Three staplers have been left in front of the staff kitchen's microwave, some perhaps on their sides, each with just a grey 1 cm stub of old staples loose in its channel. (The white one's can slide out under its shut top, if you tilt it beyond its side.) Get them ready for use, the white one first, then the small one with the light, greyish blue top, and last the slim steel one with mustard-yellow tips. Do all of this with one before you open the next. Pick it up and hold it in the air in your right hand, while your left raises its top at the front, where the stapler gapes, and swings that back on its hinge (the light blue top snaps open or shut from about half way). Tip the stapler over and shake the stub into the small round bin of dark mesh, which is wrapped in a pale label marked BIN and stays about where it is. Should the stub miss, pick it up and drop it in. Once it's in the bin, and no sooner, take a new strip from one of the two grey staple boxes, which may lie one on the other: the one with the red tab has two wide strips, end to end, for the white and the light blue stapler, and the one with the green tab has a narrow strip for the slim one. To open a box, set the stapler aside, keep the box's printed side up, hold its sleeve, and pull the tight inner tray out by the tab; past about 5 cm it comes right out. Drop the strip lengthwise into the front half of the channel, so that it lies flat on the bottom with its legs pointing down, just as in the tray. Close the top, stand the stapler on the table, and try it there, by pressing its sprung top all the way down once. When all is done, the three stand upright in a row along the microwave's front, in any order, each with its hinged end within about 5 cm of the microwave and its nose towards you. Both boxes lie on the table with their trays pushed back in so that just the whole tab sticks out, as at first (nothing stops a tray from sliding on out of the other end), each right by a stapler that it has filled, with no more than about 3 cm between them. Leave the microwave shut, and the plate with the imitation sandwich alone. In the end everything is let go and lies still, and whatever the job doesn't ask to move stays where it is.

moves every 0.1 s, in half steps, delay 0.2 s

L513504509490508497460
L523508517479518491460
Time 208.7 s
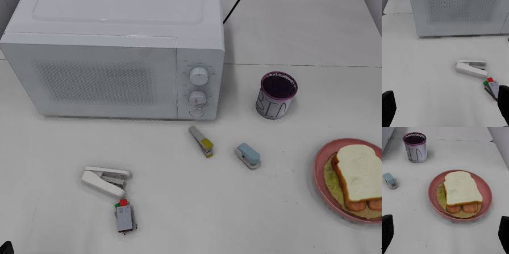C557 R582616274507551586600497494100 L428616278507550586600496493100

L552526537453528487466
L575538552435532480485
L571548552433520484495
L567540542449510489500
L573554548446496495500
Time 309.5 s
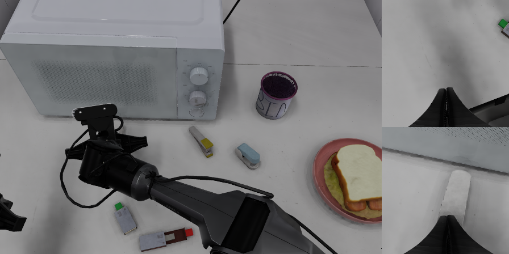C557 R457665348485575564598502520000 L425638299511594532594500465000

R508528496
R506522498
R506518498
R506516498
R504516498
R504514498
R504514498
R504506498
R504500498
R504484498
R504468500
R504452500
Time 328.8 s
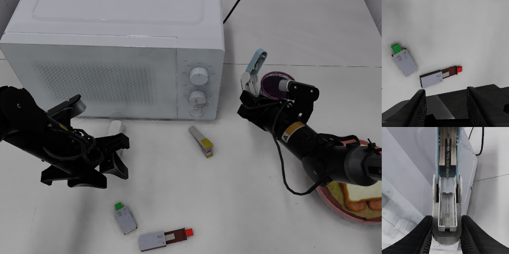C557 R535640364461527588582554519026 L467639311545589502589455510039

R551480587516576563490 L401516478561574546500
R553484583518570563490 L409516481555564541500
R551490579520564561490 L417514483546554535500
R537494554516544563490 L444510493531534522500
R522498531514528563490 L468504500519518513500
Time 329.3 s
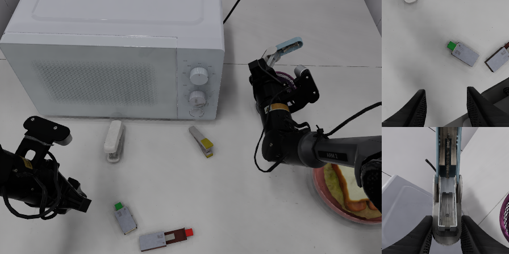C557 R545636382503510599549587489026 L448642305523595520588488453039

R509498512512514565490 L484502505510506505500
R500496504512506565490 L490500505508502504500
R496496502512504565490 L492502504506500504500
R496494500512502565490 L494502504506500502500
R498492500512502567490 L494502506
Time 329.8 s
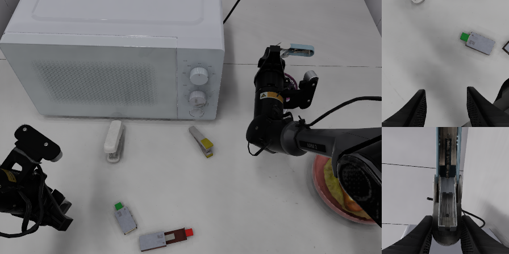C557 R549635388519506598502600493026 L443642304520594526582498443039

R498492500512502567490 L496502504
R500490500512502567490 L496500502
R500486500512500567490
R500486500510500560490
R500490500507500550490
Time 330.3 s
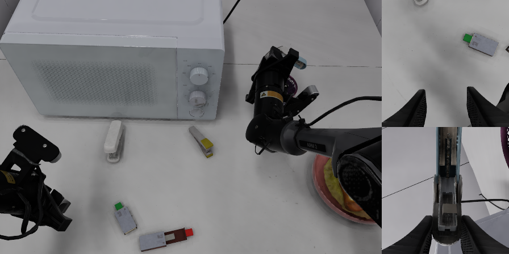C557 R549634388519506598451587504026 L443642304520594528582500443039

R498496500504498530490
R498498500501498516490
hold
hold
hold
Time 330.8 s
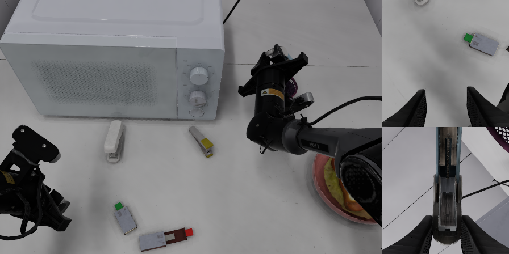C557 R549633388519506598433573509026 L443642304519594528582500443039

hold
hold
hold
hold
hold
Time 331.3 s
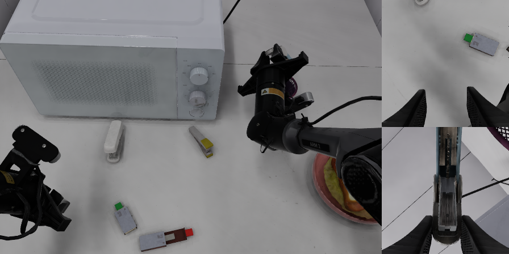C557 R548632388518506598432573508026 L443642304519594528582500443039

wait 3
R491498485501494486490
R482494469502488474490
R465486444507474449490
R452476427514462431490
R443476419517454419490
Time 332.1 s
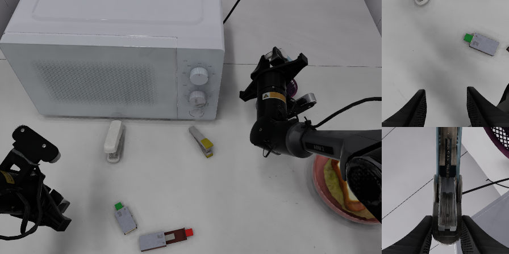C557 R548633385514506599439579504026 L443642304519594528582500443039

R439480419519450415490
R443486423519450415490
R450494429519450415490
R454500431519452413490
R454508431519450413490
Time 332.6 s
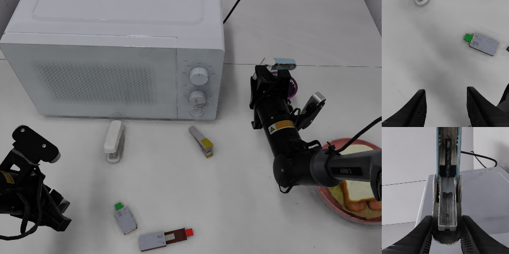C557 R537631369480501598492600498026 L443642304519594528582500443039

R454520431519450413490
R454532433515450413490
R454542433515452413490
R456550433513452411490
R458562430513452411490
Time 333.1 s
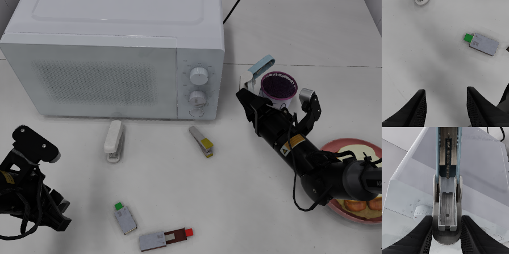C557 R528634355448512585549586517026 L443642304519594528582500443039

R458572430513452411490
R454590429513452413490
R447602425513452415490
R448616427511456421490
R448630431510460427490
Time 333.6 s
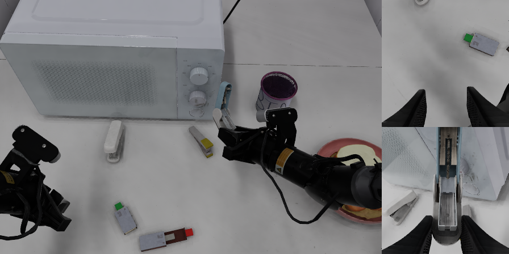C557 R520646341438542567578540548027 L443642304519594528582500443039

R460630442505472444490
R471618454501480458490
R484588473501490476490
R493564486499498488490
R496542496
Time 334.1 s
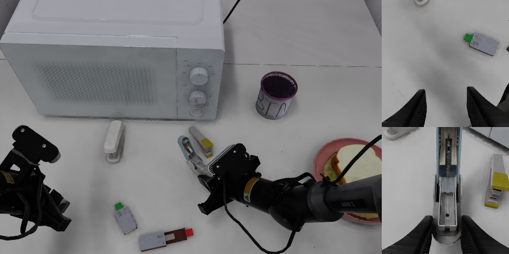C557 R511669328446564554572502570027 L443642304519594528582500443039

R494530500
R494518500
R494510498
R494506498
R494506498
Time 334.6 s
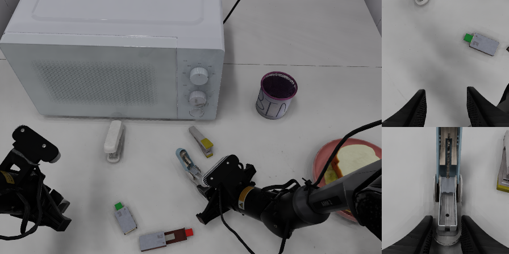C557 R511676327448566554571499570027 L443642304519594528582500443039

R496506498
R496506498
R496506500500502502516
R498504500500502502515
R500502500498500502510
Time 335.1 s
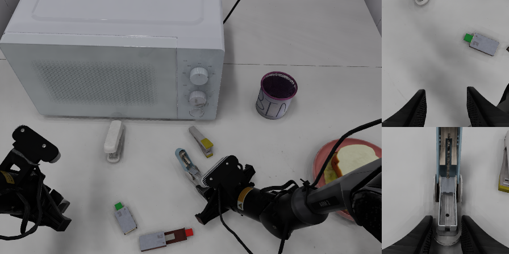C557 R510677327447566554572500570029 L443642304519594528582500443039

hold
hold
hold
hold
hold
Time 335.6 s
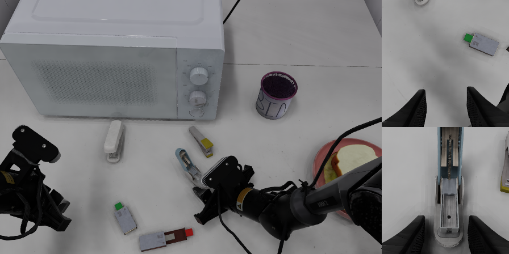C557 R510677327447565554572500570040 L443642304519594528582500443039

hold
hold
hold
hold
hold
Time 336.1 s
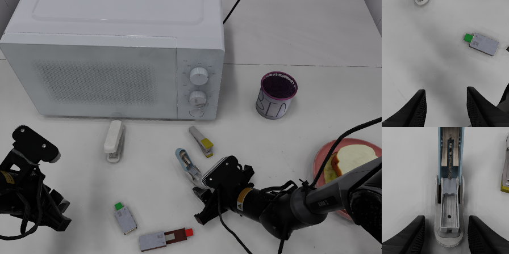C557 R510677327447565554571501570040 L443642304519594528582500443039

R506496494
R511488487
R523474477
R528462470
R514458467505492490500
R498460464509482479500
R473466454514464461500
R455470443513450449500
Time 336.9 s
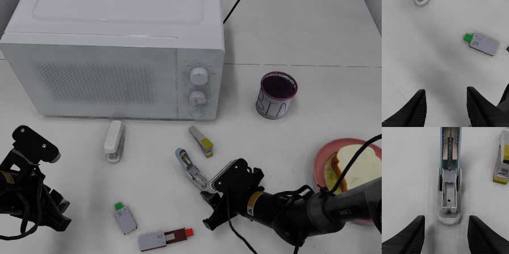C557 R513671322448567553569497572040 L443642304519594528582500443039

R444478439505436446500
R442484437495430446500
R459496448489442457485
R461498452484446473485
R451504443473438482492
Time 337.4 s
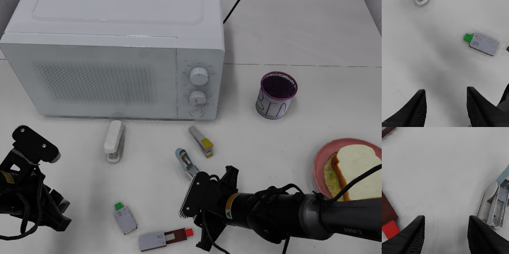C557 R504668310458584534529477593033 L443642304519594528582500443039

R434512432463432490500
R432518428462430494500
R451512445470450500500
R470506464480470503500
R483498483490488503500
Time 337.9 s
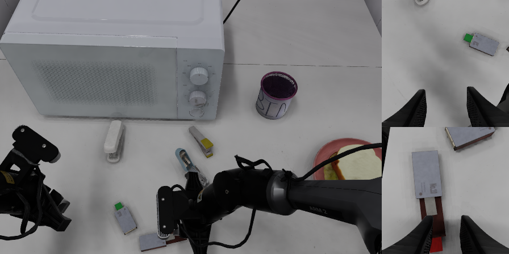C557 R493671299459591497486496599026 L443642304519594528582500443039

R490496493496496502500
R494494494
R494496496
R494496496
R494496496
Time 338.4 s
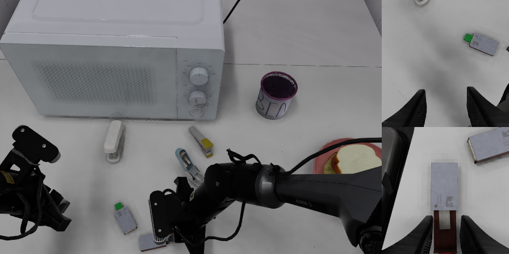C557 R492672298459591493482499598026 L443642304519594528582500443039

R494496496
R496496496
R498498498
hold
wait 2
R498504500500496502492
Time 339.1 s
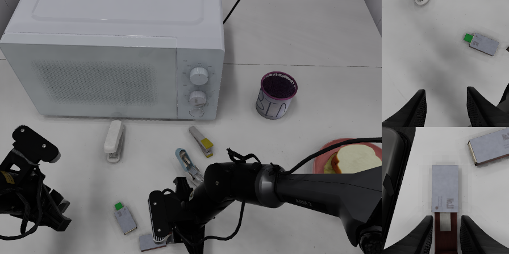C557 R491671297458590492481500598026 L443642304519594528582500443039

R498508498500494500492
R498518498500492500500
R500526498500490500500
R500526498500492500500
R502524502
R502516504
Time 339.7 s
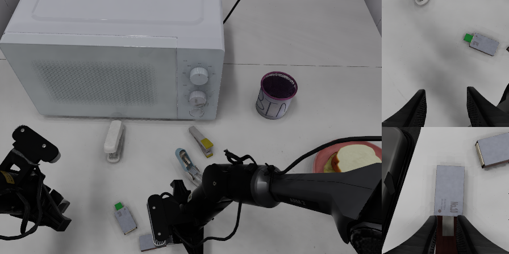C557 R491674296458590489476500597018 L443642304519594528582500443039

R502512508
R504510506
R504510506
R504510506
R504510506
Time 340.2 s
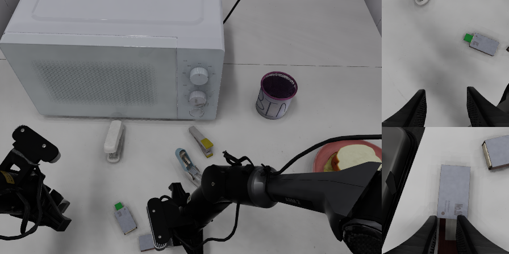C557 R490675296458590488474501597018 L443642304519594528582500443039

R504510506
R506508504
R506508504
R506508502
R504506500
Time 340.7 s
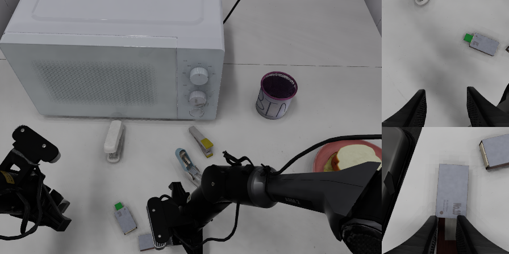C557 R490676296457590489475500597018 L443642304519594528582500443039

R504506500
R504506500
R504502500
R504498498
R504494498
R504490498
R504484498
R502480498
R502476498500498500507
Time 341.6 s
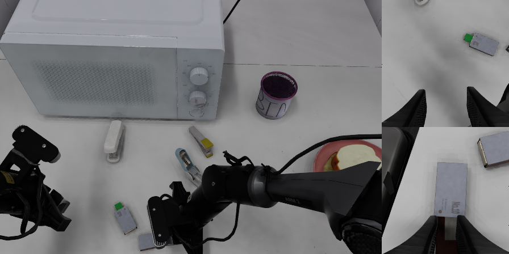C557 R490676297458590489476500597018 L443642304519594528582500443039

R500468498500498502507
R498468498
R496470496
R496474496
R496476496
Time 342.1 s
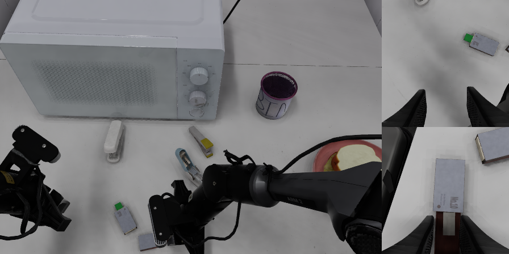C557 R491675297459591490476500597024 L443642304519594528582500443039

R496476496
R496476496
R496480498
R496486500
R496492500
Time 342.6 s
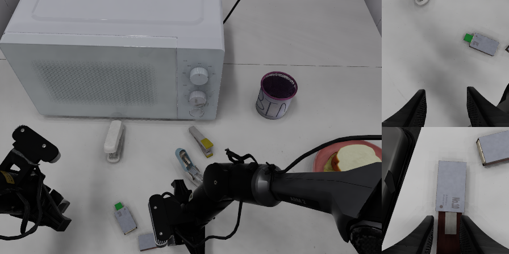C557 R491673297458590489476500597024 L443642304519594528582500443039

hold
hold
hold
R498506500500500500493
R498510502500500500493
R496518504
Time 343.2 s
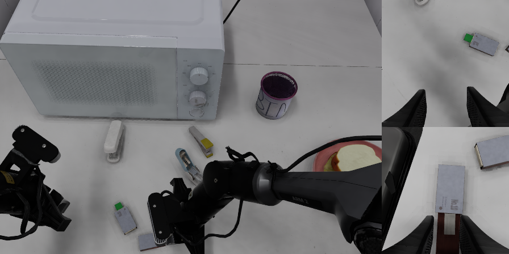C557 R491672297458590489475500597023 L443642304519594528582500443039

R496528506
R496530506
R498528506
R498520508
R498514508
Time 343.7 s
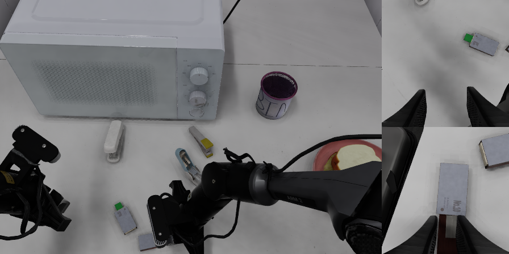C557 R491675296458590488474501597018 L443642304519594528582500443039

R498512506
R500512506
R500512506
R500512504
R500508504
R502508502
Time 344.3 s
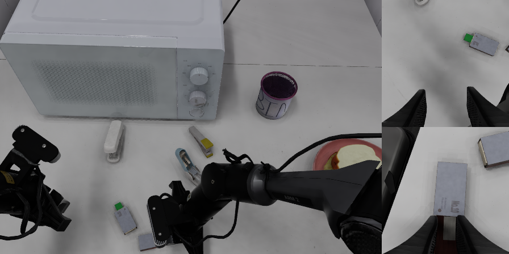C557 R490676297458590489475500597018 L443642304519594528582500443039

R502508500
R502506500
R502506500
R502506500
R502506500500500498489
R502506500500500498489
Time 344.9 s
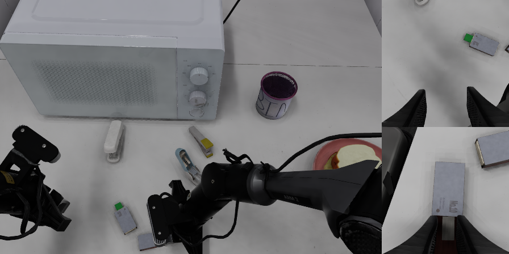C557 R490676297457590489475500597018 L443642304519594528582500443039

R502504500500500498495
R502504498
R502504498
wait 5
R502500498
R504498500
R504486500
R504474500
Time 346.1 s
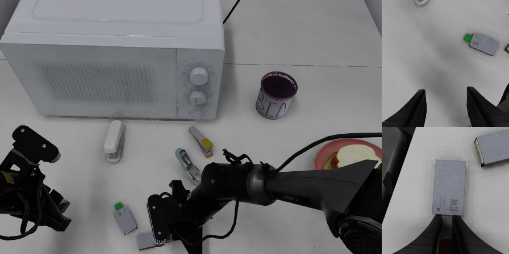C557 R490676297457590489476500597010 L443642304519594528582500443039

R513464513500510498500
R520452529500522498500
R531450556498550498500
R543454578498574498500
R545460585498586496500
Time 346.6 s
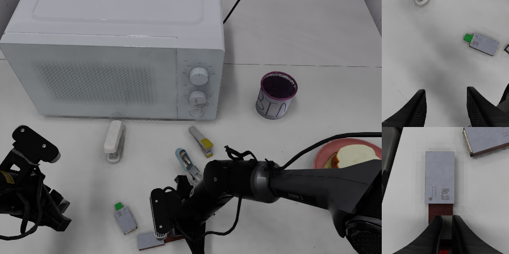C557 R493674301460591493484501599010 L443642304519594528582500443039

R545464587500592496500
R545466585500590496500
R543464588502588498500
R539464586504576500500
R537466582504566500500
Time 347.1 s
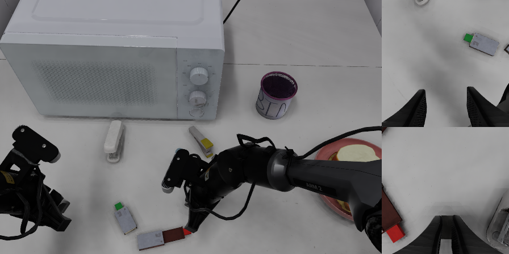C557 R504672318470594513548503588010 L443642304519594528582500443039

R523472555504540502500
R514480525502520500500
R504484506
R502484502
R500484502
